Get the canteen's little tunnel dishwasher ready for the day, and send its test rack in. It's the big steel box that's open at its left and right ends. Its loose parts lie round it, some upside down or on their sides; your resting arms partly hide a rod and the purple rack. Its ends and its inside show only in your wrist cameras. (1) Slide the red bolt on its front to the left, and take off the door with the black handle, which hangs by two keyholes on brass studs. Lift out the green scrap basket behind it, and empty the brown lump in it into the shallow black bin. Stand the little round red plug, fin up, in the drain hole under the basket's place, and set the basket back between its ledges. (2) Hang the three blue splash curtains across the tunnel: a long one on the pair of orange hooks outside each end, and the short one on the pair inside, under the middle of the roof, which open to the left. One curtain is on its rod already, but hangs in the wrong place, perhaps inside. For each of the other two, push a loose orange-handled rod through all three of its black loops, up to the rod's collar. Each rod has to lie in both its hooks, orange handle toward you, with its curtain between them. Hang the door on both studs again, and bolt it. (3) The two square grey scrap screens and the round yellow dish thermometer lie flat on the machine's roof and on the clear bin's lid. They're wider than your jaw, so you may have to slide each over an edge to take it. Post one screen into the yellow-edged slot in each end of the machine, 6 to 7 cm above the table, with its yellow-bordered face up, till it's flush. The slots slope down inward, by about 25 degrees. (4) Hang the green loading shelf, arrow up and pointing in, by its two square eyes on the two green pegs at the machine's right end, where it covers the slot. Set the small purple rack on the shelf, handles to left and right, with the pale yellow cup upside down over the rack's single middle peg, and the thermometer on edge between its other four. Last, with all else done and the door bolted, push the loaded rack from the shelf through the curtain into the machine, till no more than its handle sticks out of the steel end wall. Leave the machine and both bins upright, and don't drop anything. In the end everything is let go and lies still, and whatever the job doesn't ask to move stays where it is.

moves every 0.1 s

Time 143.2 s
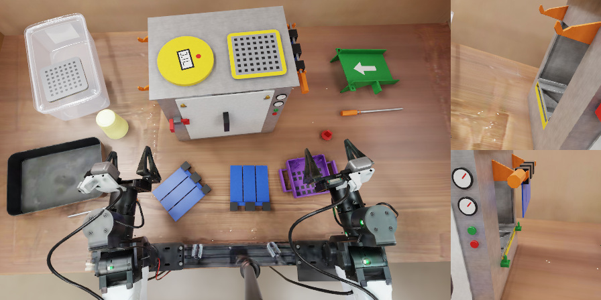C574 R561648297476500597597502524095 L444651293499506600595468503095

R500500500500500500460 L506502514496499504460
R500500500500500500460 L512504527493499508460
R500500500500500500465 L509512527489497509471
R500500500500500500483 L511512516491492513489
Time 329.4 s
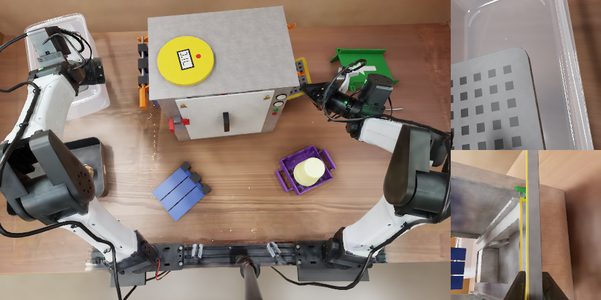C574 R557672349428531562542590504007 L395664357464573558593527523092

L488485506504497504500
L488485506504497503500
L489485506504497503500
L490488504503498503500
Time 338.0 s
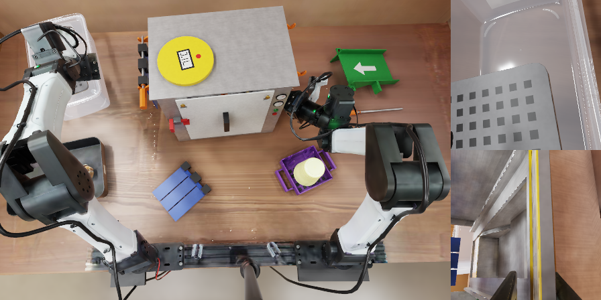C574 R538678345426531560542591505017 L391660359460570559592530527092

R509501505501503499500
R517497508502505499500
R520495508503506499500
R522493508503506498500
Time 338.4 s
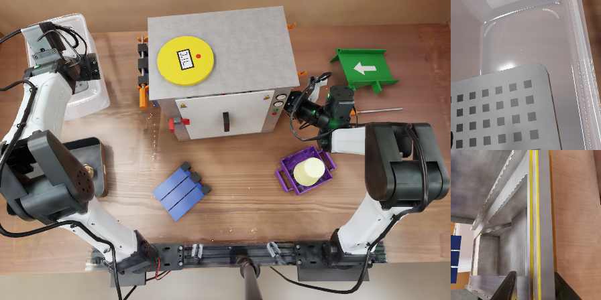C574 R539678345426530560541591505017 L391660359460570559592530527092

R527491502503506498500
R530489495503506498500
R526489494503505498500
R522489491502504498500
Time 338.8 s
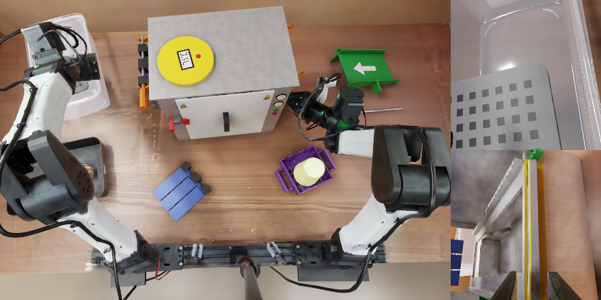C574 R544677345427529562541591505017 L391660359460570559592530527092

R520490491502503498500
R521491490502503498500
R520491492502503497500
R518492492502504497500
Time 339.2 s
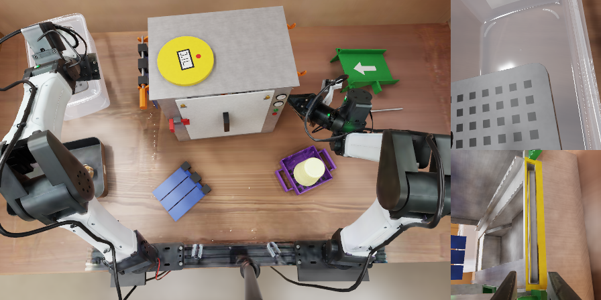C574 R547675342427530562541591504017 L391660359460570559592530527092

R517492493503504497500
R517493493503504497500
R517494494502504497500
R515495495502504498500
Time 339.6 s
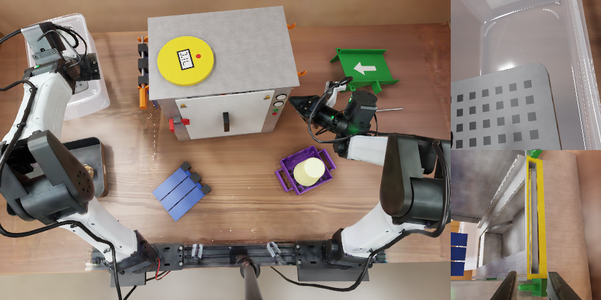C574 R549674340427529562541591505017 L391660359460570559592530527092

R514495497502504498500
R512496498502504498500
R512495500502504497500
R512495500502504497500
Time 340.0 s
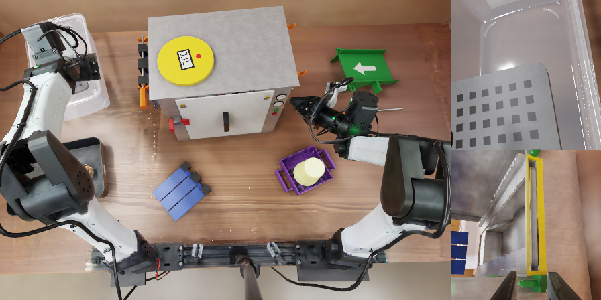C574 R550674339427529562541591505017 L391660359460570559592530527092

R512495500502504497500
R510496500502504498500
R506500500501503498500
R504502501
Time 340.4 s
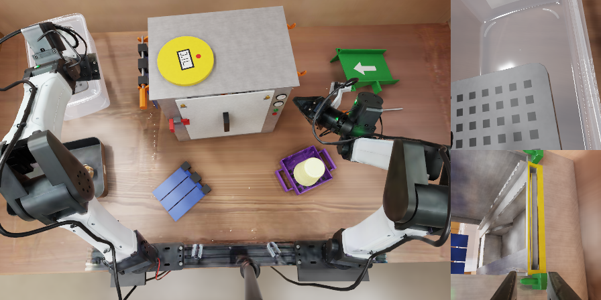C574 R552673339429529564542591506017 L391660359460570559592530527092

R503501502
R502500501
hold
hold
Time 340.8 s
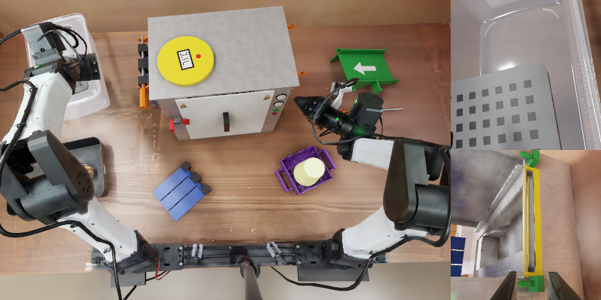C574 R552673339430530565543590505017 L391660359460570559592530527092

hold
hold
R515500502499499495521 L499506501500500500464
R530499504499497490521 L498512502500500500464
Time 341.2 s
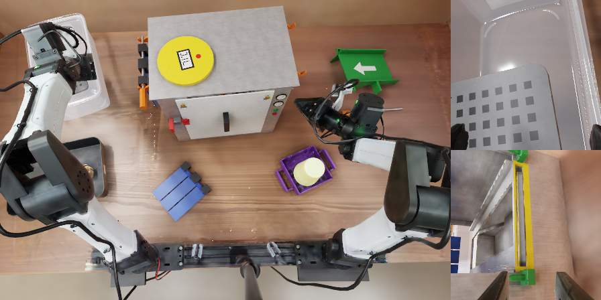C574 R555676338431536563544590498032 L391660359460569560592530527065

R539492510503495486511 L497516501500499500483
R540482516510492483500 L497518500
R539481516512490481500 L497519499
R538483515511489481500 L497518500497500498500
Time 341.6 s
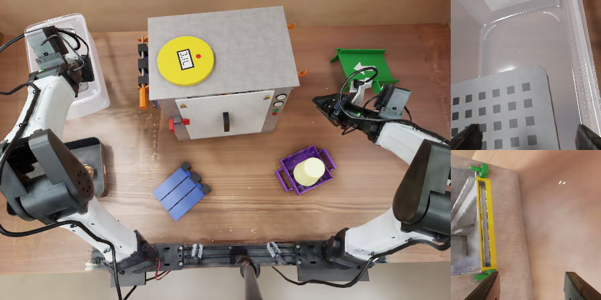C574 R569675339435548559557582495038 L391662359460568561591530527057

R539486515510489481500 L497518500497500498500
R541492515509490481500 L497518499
R542501515507491481500 L496516499
R543506514504491481500 L496515499
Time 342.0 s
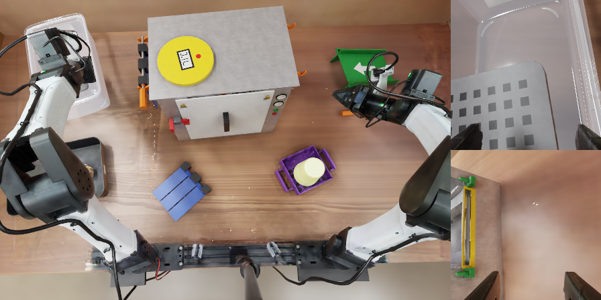C574 R583671342440557556570571502038 L391663359460569561592530527057

R544506514503492481500 L496514499
R545505514503492481500 L496513499
R546505513503492481500 L496513499
R546506513502492481500 L496513499
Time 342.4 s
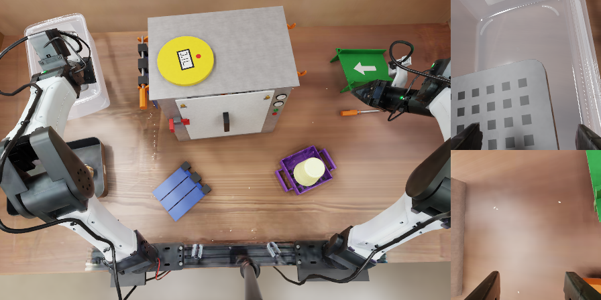C574 R597670344448567553581558507038 L391665359460569560592530527057

R545508512501493482500 L497510499
R545508512500493482500 L499505500
R545509511499493482500
R543509510499494484500
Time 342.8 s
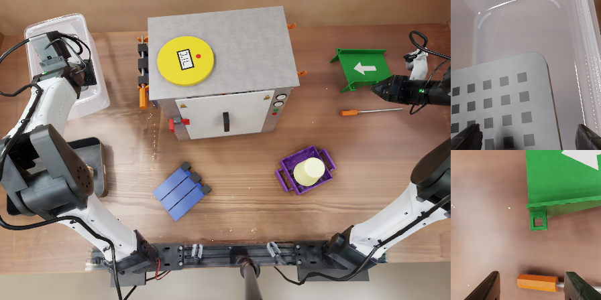C574 R611670347458575551590542512038 L390667359460570559592529527057

R531510508499495488500
R526511507498496490500
R522511507498496492500
R522511507498496493500
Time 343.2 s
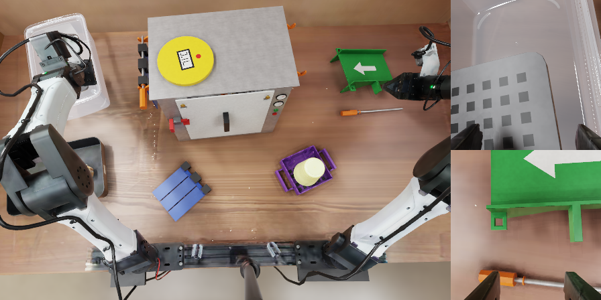C574 R620670348466580549594531515038 L390667359460570559592529527057

R520511505498497495500
R517511505498498496500
R513511505498498497500
R511511505498498498500
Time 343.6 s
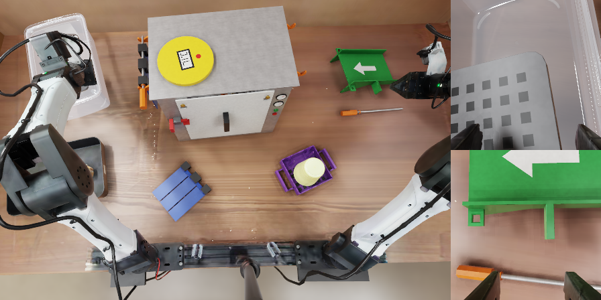C574 R625669349470583548595525517038 L390667359460570559592529527057

R510511505498499498500
R511511505498499498500
R510511505
R507511504
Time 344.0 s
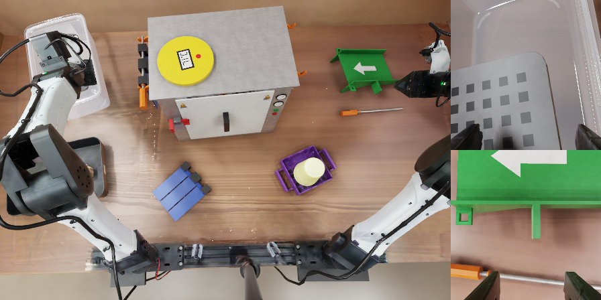C574 R628669349473584547596521518038 L390667359460570559592529527057

R504512504
R502512503
R501512504
R501512504
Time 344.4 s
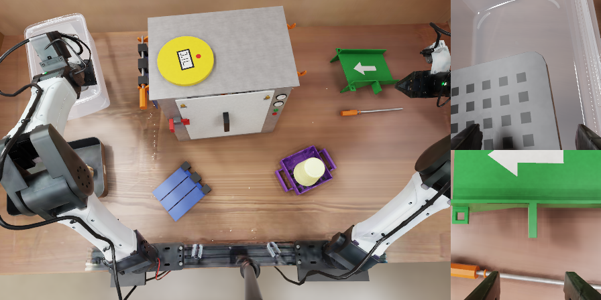C574 R629669349473584547596521518038 L390667359460570559592529527057

R501512504
R500510502
R499505502
R499499502
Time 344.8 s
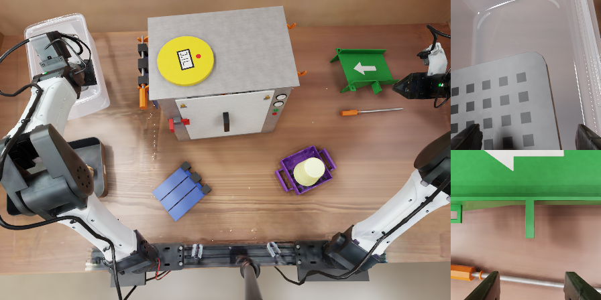C574 R629673350472585545596522518038 L390667359460570559592529527057

R499498502
hold
hold
hold
R494512507 L498500499
